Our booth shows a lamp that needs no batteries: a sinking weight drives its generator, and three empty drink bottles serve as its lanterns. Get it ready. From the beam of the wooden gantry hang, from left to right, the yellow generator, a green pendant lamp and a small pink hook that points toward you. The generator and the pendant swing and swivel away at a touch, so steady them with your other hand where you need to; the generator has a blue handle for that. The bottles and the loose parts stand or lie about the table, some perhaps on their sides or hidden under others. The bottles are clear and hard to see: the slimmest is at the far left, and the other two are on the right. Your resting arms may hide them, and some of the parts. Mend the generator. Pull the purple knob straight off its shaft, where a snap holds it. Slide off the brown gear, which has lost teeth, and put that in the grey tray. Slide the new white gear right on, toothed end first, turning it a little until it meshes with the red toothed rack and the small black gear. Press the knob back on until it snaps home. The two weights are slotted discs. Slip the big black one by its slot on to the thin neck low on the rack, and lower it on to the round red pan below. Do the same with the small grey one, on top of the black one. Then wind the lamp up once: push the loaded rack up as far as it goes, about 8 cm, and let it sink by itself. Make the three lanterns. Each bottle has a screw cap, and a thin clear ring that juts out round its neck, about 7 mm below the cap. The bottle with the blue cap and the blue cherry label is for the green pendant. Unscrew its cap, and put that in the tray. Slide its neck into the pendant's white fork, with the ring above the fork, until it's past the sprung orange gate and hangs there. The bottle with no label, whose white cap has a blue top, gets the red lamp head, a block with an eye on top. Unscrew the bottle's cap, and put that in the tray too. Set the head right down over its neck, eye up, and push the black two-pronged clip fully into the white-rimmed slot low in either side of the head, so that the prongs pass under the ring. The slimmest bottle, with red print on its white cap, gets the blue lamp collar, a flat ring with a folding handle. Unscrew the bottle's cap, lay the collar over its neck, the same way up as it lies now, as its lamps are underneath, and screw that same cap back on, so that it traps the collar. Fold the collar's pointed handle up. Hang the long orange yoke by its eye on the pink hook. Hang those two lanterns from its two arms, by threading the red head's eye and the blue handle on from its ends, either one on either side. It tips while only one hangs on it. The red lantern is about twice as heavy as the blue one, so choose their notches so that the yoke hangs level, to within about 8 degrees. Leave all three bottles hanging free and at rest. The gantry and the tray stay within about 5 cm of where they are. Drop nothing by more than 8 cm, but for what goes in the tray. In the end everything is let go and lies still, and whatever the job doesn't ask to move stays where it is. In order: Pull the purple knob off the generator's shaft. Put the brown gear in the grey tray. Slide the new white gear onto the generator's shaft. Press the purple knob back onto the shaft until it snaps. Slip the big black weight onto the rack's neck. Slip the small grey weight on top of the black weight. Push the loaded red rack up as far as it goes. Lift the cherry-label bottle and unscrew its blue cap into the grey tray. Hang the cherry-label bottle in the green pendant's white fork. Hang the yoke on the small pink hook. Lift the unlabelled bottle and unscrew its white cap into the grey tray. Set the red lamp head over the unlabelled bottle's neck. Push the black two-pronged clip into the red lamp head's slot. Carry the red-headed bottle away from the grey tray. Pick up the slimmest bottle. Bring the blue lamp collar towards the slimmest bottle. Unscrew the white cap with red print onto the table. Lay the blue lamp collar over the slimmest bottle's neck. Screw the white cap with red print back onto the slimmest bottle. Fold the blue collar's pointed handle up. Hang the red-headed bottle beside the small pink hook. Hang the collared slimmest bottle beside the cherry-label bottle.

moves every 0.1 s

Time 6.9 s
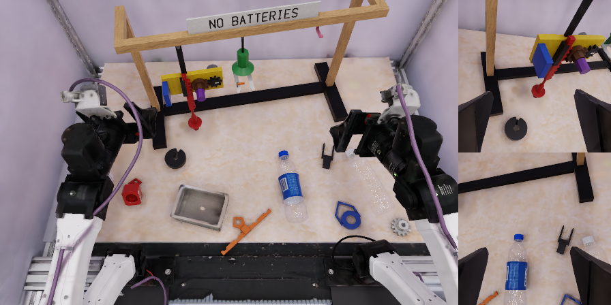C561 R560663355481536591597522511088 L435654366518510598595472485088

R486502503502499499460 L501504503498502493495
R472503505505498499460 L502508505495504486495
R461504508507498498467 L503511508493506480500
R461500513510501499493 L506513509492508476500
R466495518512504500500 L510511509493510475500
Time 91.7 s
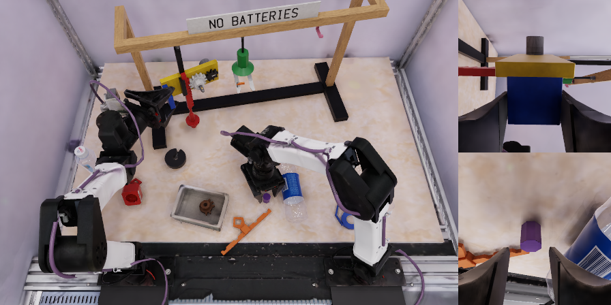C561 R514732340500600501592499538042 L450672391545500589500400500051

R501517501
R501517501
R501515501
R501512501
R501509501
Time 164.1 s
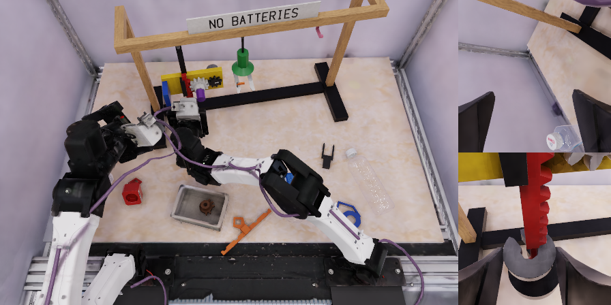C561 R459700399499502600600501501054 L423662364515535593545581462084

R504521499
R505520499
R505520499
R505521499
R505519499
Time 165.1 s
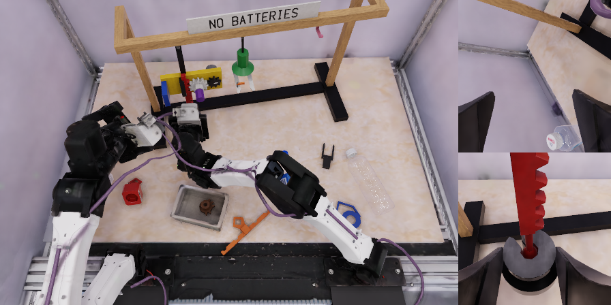C561 R459706399499502600600501501054 L423662364515535593545581462084

R505513499
R505513499
R505513499499500497500
R505513499498500497500
R504513499498500496500
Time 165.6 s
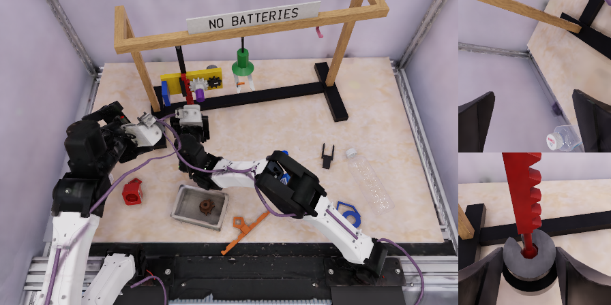C561 R460706399499501600600504501054 L423662364515535593545581462084

R503512499497500495500
R501510499497500495500
R500504499498500497500
R500504500498500497500
R500500500500500500500
R500500500
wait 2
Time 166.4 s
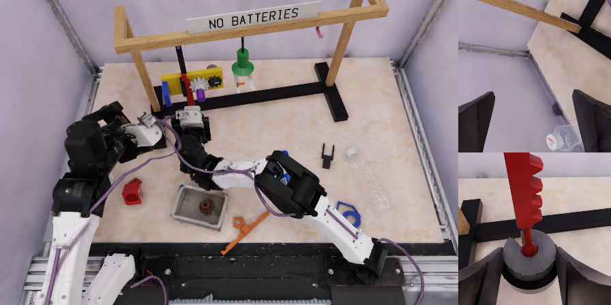C561 R461708399499502600600502501054 L423662364515535593545581462084

R500501500500500499516
R500501500500500499516
R500501500500500499513
R501502500
R501502500
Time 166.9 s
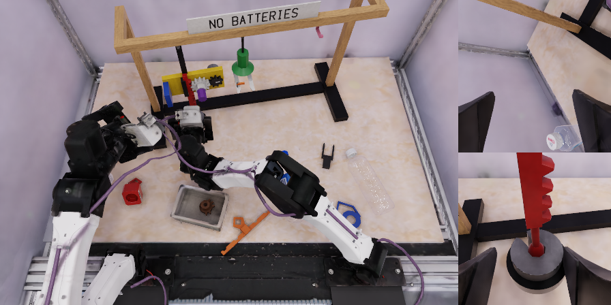C561 R460708399498502600600502502069 L423662364515535593545581462084

R501502500
R501502500
R501502500
R501502500
R501502500
hold
R501502500
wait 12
R501497491499500500518 L500500500500500500468
R501492482499500500518 L500500500500500500468
R502491468499500500513 L500500500500500500476
R503491457
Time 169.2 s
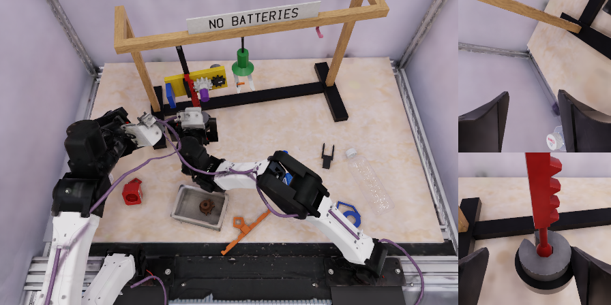C561 R462707395498502600600500502087 L423662364515535593545581462052

R500491457
R511493461494501501500
R525496467489501501500
R531497474487502501500
R532485478486500506500
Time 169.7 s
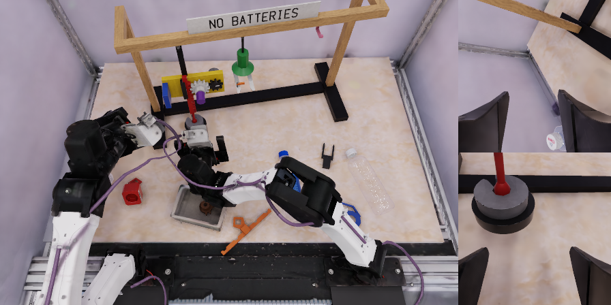C561 R469715382500514599599489502087 L423662364515535593545581462052

R529467483486500512500
R525461487487499514500
R525463488486499515500
R528473489484498513500
R526481488484498511500
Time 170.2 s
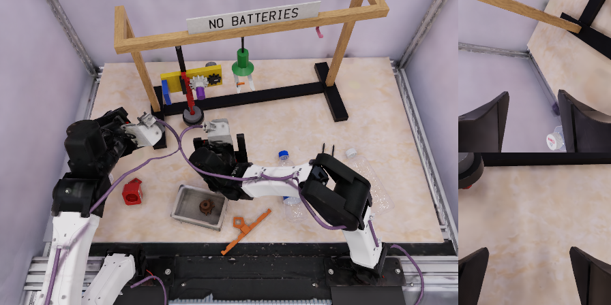C561 R486714375503536593599489502087 L423662364515535593545581462052

R526481486483497510500
R526479486483497511500
R522478486485497511500
R523477487485497512500 L509510505502498504500
R521478487485497512500 L518521510504497507500
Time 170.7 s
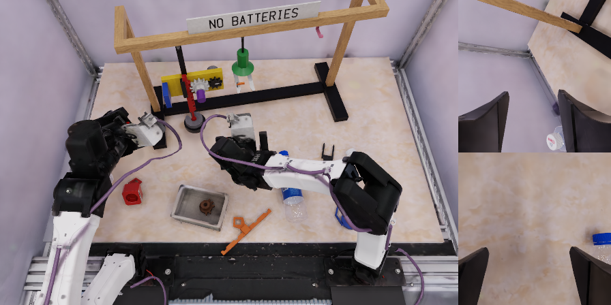C561 R501716370504557582599488504087 L425663364515535593543582462052

R521480486485497511500 L525529513505495509500
R522479487485498511500 L522528515508492510500
R522479487485497510500 L516520518511488510500
R522480487485497510500 L514517520513486510500
R523481486485497510500 L515516520513486510500
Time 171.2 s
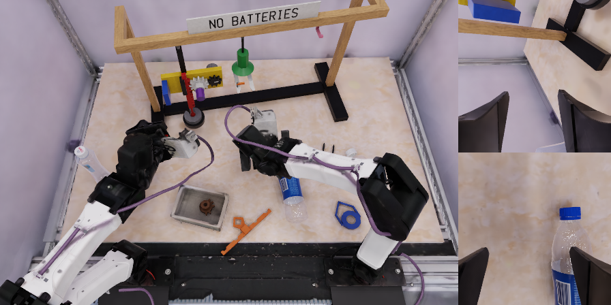C561 R516717365506575566599489504087 L438680369510535593531588464052

R522482486485497510500 L516514519514487509500
R522482486485496509500 L517513518514487509500
R522482487486495508500 L518513518515488508500
R523483487486494508500 L519513517515488508500
R522483487487494508500 L519513516515489507500
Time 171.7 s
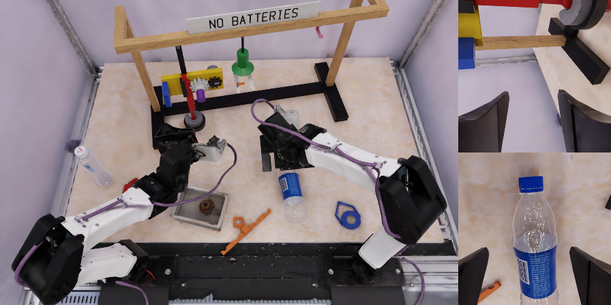C561 R530718359507589545599491504087 L448693375497528596518595473052

R510482492492494508500 L520512515515489507500
R498481496498494508500 L521512515515489506500
R488480501503494509500 L520510513514490506500
R485478505505495509500 L513502509513492503500
R485478507507496509500 L512494509513493501500
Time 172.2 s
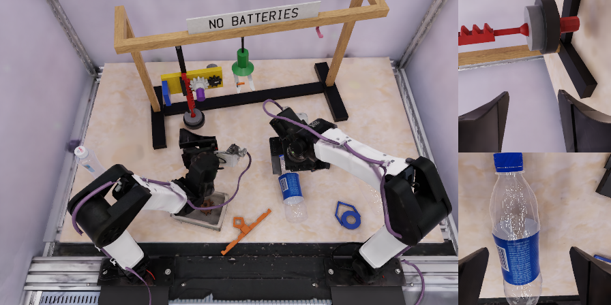C561 R535718356506593535599491506087 L456706379488520597504598480052

R484477508507496509500 L512488509513493499500
R486478509508497508500 L514492510511494499500
R488483510507498507500 L513497507508495500500
R490489510505499505500 L510497505507496500500
R491494508503499503500 L508496505506496500500
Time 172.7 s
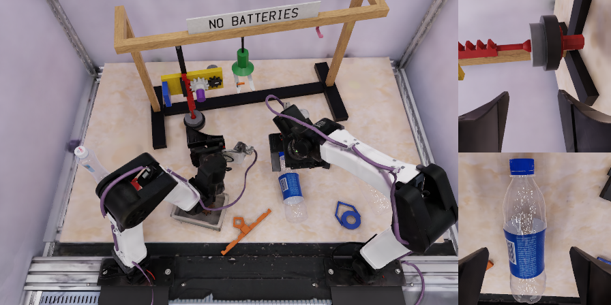C561 R533714356499592540600497508087 L460707382483511598502599489052

R494496506 L508496504506496500500
R497499503 L508498504505497500500
R499502501 L509499504504497500500
R500503499 L508499503504498500500
R501503499 L507497503503498499500
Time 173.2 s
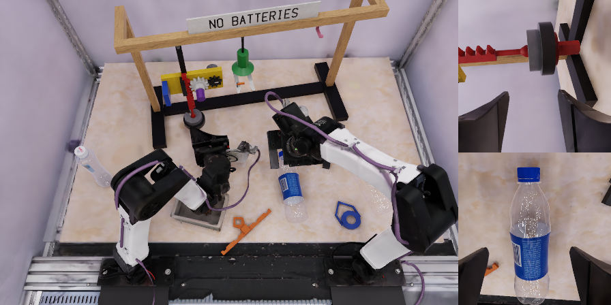C561 R532712358497591542600499509087 L462708383481507598500600493052

R501503499 L505496501503498499500
R501503499 L504495501
R501503499 L504496501
R501503500 L504497501
L504497501
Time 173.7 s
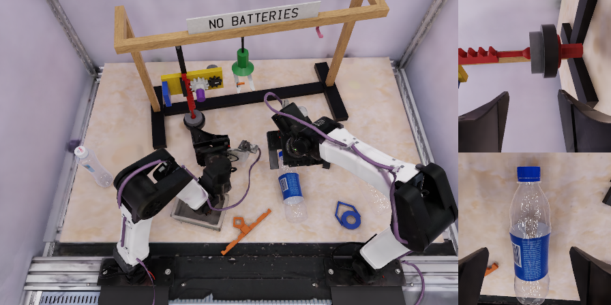C561 R532713358497591541600499509087 L463708383479505598501600495052

L503498501
L502499500
hold
hold
hold
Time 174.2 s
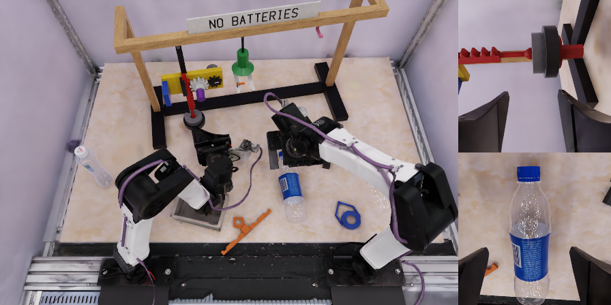C561 R532713358498591541600499509087 L463707383479505598501600495052

hold
hold
hold
hold
hold
hold
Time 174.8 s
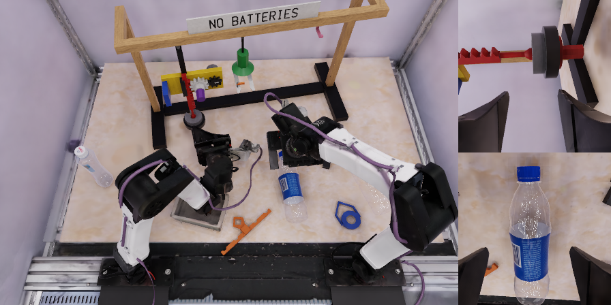C561 R532713358498591541600499509087 L463707383479505598501600495052

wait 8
L499505506
L498510511
L496513517
L494514519
L492508522
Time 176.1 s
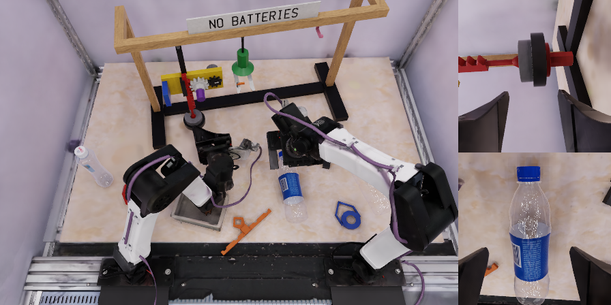C561 R532713358498591541600499509087 L463712387478506597500600494052

L493502523
L495498522
L496498521
L497498514
L498500509
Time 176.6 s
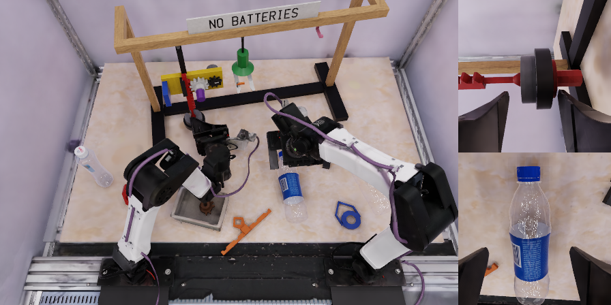C561 R532713358498591541600499509087 L462711394478504597503600497052

L499497504
L499494503
L498490503
L498485503
L498479503
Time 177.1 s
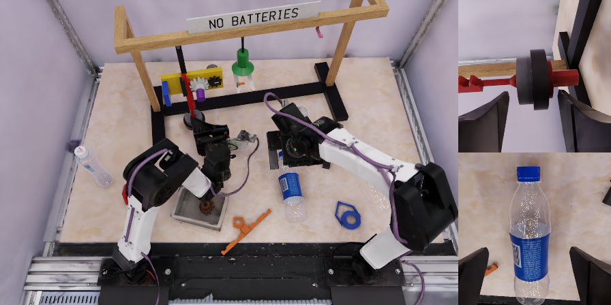C561 R532713358498591541600499509087 L462712394478506597501600494052

L498474503
L498473503
L497473503
L497469503503500497500
L497464504504500496500
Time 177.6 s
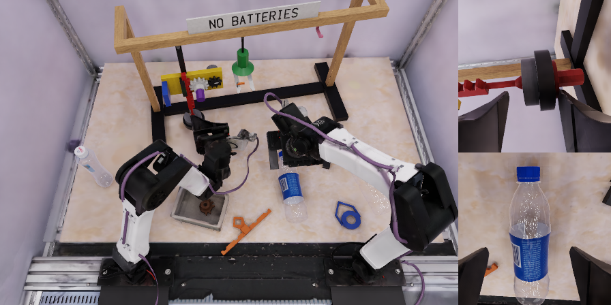C561 R532713358498591541600498509087 L462709394479509597497600491052

L498462504505499496500
L498460504506499495500
L498457505507499494500
L497454504508499493500
L497452504508499493500
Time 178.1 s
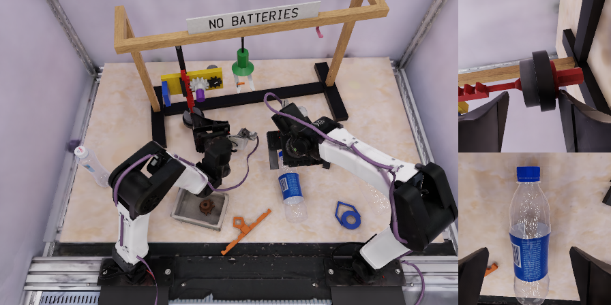C561 R532713358498591541600498509087 L462707394479512597494599487052

L497450504509499492500
L498449505510499492500
L498448505510499492500
L497446505511499491500
L497445504511499491500
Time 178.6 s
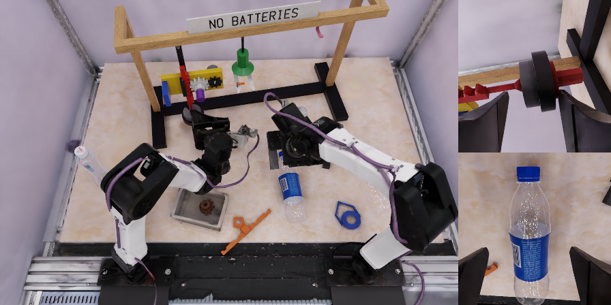C561 R532713358498591541600498509087 L462703394480513597494599485053

L496444504511499491500
L496443504511498491500
L496447504511498491500
L496450504512498491500
L496454503512498491500
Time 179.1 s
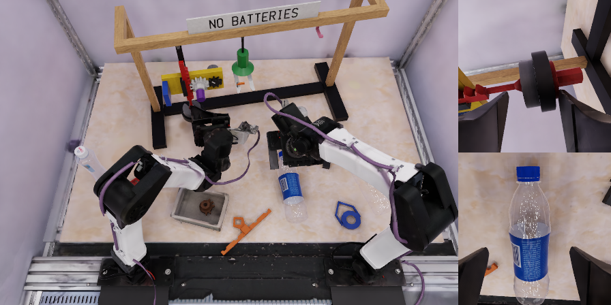C561 R532713358498591541600498509087 L463699394480513597494599485053

L495457503511498492500
L495458503511498492500
L494460502511498492500
L495462502510498493500
L496467502509499494500
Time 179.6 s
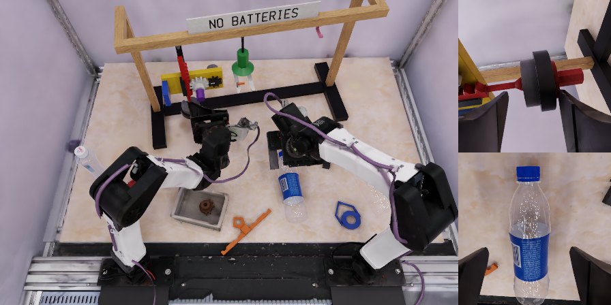C561 R532713358498591541600498509087 L462694395480511597497599488053

L498473502508499494500
L499479502506499496500
L500486501505500497500
L500492500503500498500
L500494500503500498500
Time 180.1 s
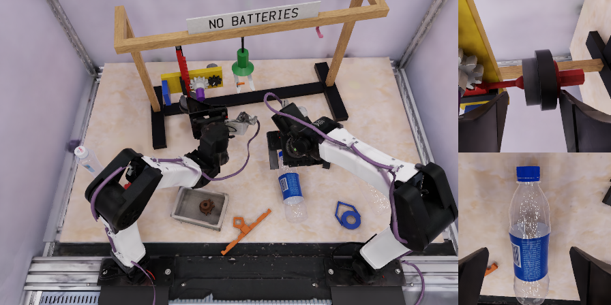C561 R532713358498591541600498509087 L462690395480508598499600492054

L500494500503500498500
L500494500503500498500
L500495500503500498500
L500492500503500498500
L500490500
L500488500
L500485500
L500483500
L500481500
L500481500
L500481500
L500481500503500498500
L500481500503500498500
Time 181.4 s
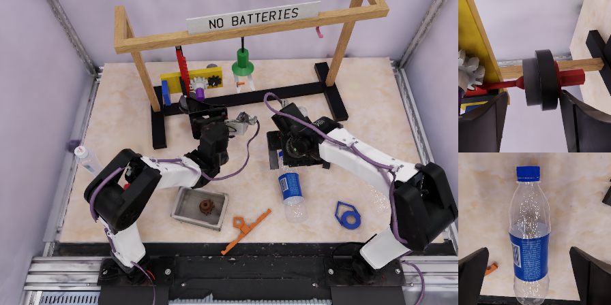C561 R532713358498591541600498509087 L461690395479509597499600491055

L500482501503500498500
L501482501504500497507
L501482502505500496500
L502483502505500496500
L502483502506500496500
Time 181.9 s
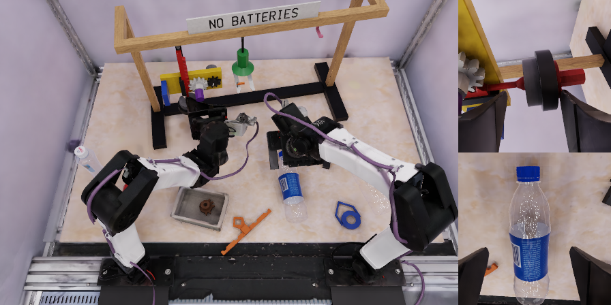C561 R532713358498591541600498509087 L461690395479510597496599489056

L502483502506500495500
L502483502506500495500
L502483502506500495500
L501484501507500495500
L501483501507499494500
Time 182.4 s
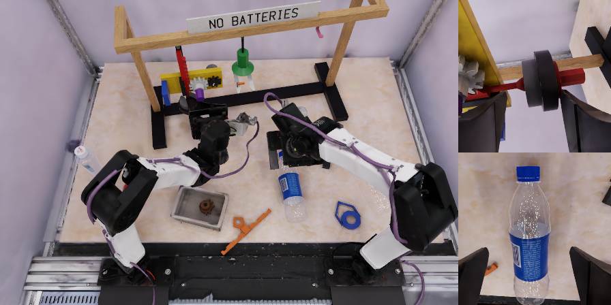C561 R532713358498591541600498509087 L461690395479512597496599487057

L500484501508499494500
L500484501508499494500
L500484500508499494500
L500484500508499494500
L502497494508499494500
L503511487508499494500
L503517484508499494500
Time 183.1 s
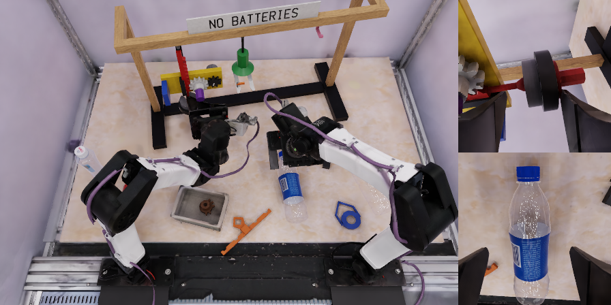C561 R532713358498591541600498509087 L462690395480512597496599487057

L504520471508499494500
L505523460506498495500
L505526453504498497500
L502523449
L499521448498498500500
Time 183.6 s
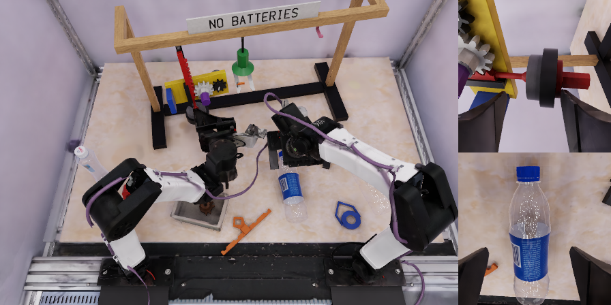C561 R532713358498591541600498509087 L468687381482503598503600497057

L495522451496497501500
L490520460490498496500
L484521469485498492500
R501505490494500499500 L479523480481498489500
R502510480487499498500 L478525488479497486500
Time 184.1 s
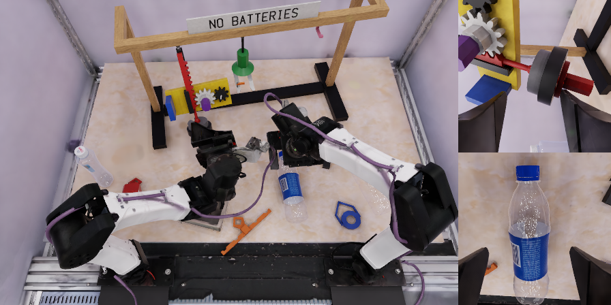C561 R532713358498591541600498509087 L469680367486509599515599493057

R503515472480499498500 L481526495478495484500
R502518467476499498500 L480526497478493483500
R500523468476499500500 L474525497478490483500
R499527469478499501500 L468525497479487485500
R498532478484500502500 L465524497480485486500
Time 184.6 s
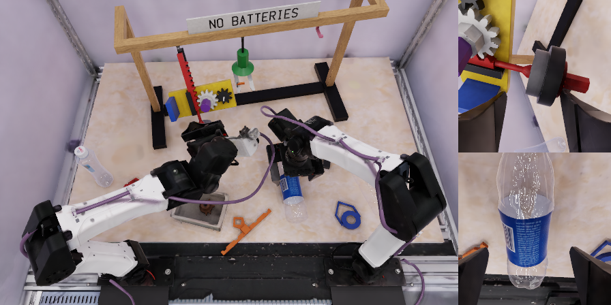C561 R533720349501598520599496512087 L470677364504535593538586466057

R499537485489501501500 L465522498481484486500
R499538490493501501500 L467521500481483485500
R497535496497501502500 L470519502481483484500
R495524500499501503500 L474517504482482483500
R495514501499501504500 L478516507482483482500
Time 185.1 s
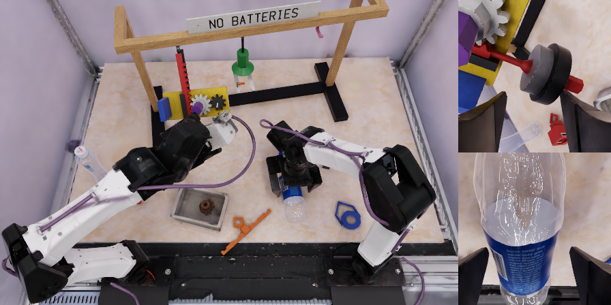C561 R534732345503599511599496513087 L462674358516557580555562445057

R495507501499502504500 L483515509483483481500
R497505499498502503500 L488515512483483480500
R498505497498501502500 L494515515483484479500
R499505496497501502500 L501545504470492481500
R499505496 L512604494455501496500
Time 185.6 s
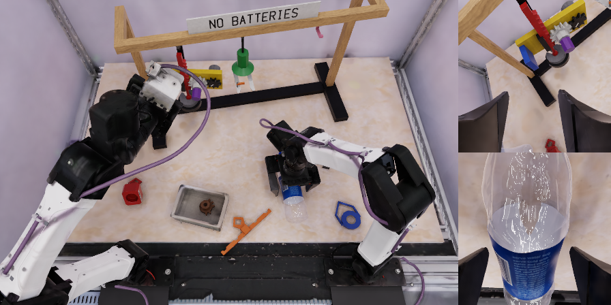C561 R533732345501599512599498513087 L451640362524529593583544465053

R500504497 L521638495446504507500
R500502498 L525647495445504512500
L523646495446503513500
L519644494447501514500
L517643494448501514500
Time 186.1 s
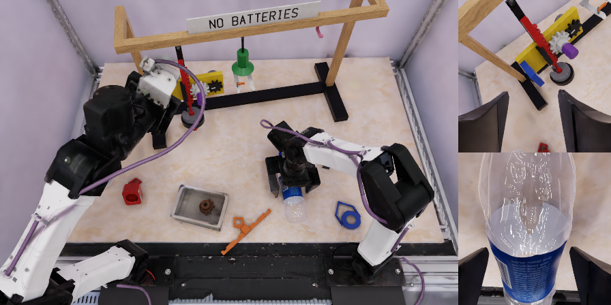C561 R533733345500600510599499512087 L452639362530529591583538460053

L514640493449500515500
L509630491453499515500
L503610489459497514500
L498588488467497513500
L493564486471498506500
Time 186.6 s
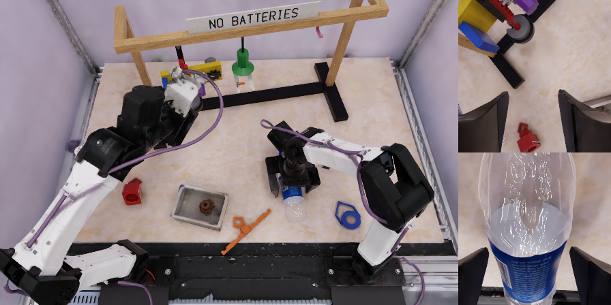C561 R533733344500600510599499512087 L458664363529557577581529448053

L490544485475499501500
L488525485479500495500
L488513486482500493500
L492506487483502491500
L495502487484503490500
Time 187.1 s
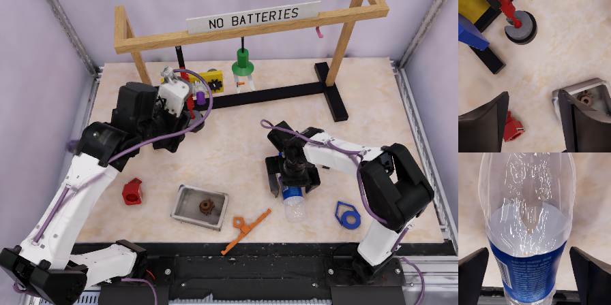C561 R533733344500600510599499512087 L455669361534566567583513446053

L496505488486503492500
L498510488487502496500
L499512488489502499500
L499511490491502501500
L497510492492501502500
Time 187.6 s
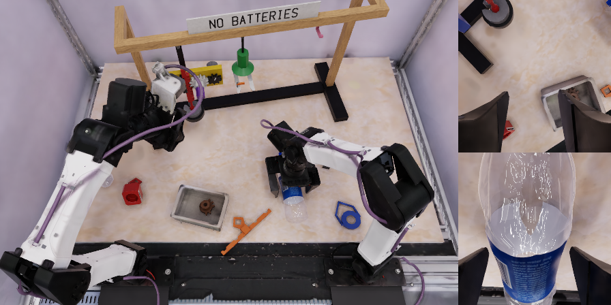C561 R533733344500600510599499512087 L455668360541567562582502443053

L496510493493501503500
L495509494494500503500
L495507495495500503500
L496504497497500502500
L498501499
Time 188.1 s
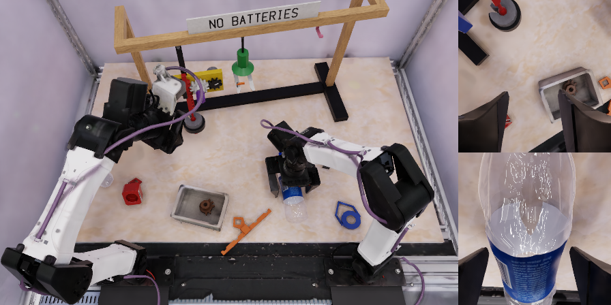C561 R533733344500600510599499512087 L454670358540571558583499444053

hold
hold
hold
hold
hold
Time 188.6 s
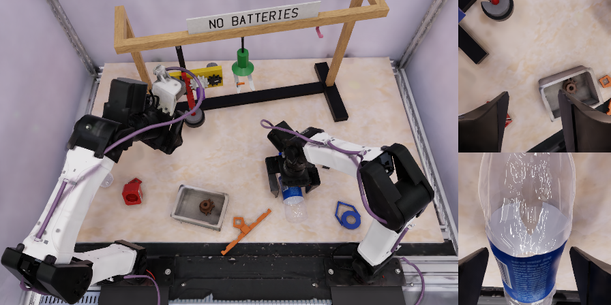C561 R533733344500600510599499512087 L454670358539572557583500444053

hold
hold
hold
hold
hold
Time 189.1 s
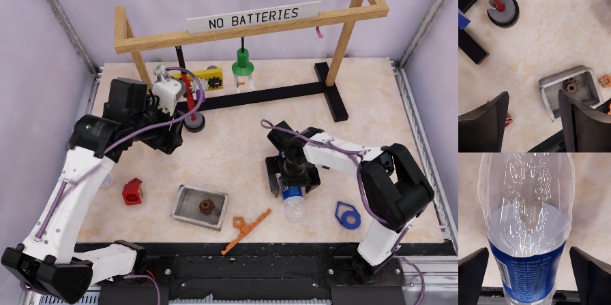C561 R533733345500600510599499512087 L454670358539572557582500443053

hold
hold
hold
hold
hold
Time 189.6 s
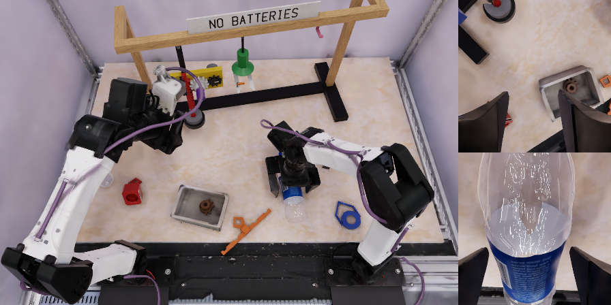C561 R533733345500600510599499512087 L454670358539572557582500443053

hold
hold
hold
hold
hold
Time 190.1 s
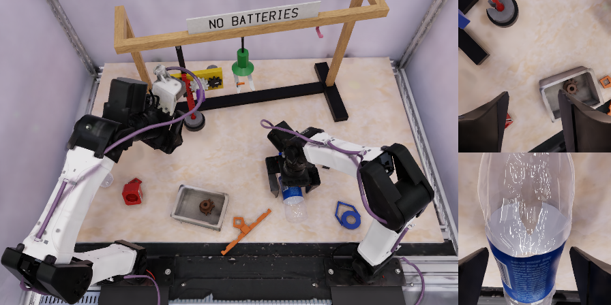C561 R533733345500600510599499512087 L454670358540572557582500443053

hold
hold
hold
hold
hold
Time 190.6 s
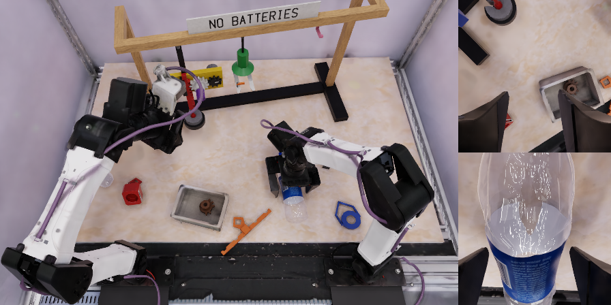C561 R533733345500600510599499512087 L454670358540572558582500443053

hold
hold
hold
hold
hold
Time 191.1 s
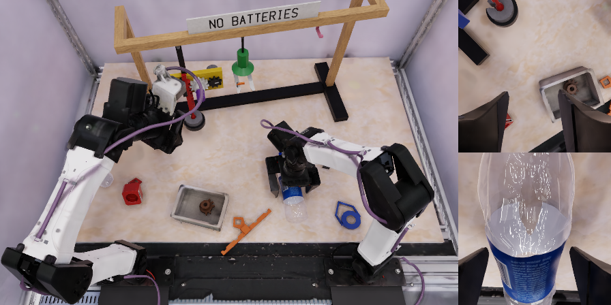C561 R533733345500600510599499512087 L454670358540572558582500443053

hold
hold
hold
hold
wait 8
R500500500501500500460
